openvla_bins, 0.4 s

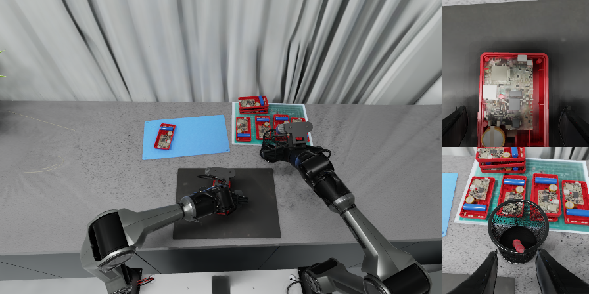R 200 -6 793, -8 -28 96, 99 -8 6, 31. L 0 163 851, 1 9 100, 100 7 -2, 80. Camera 821, 2 -56 -83

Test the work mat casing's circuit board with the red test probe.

129 128 129 128 128 129 76 105 94 125 129 134 129 204
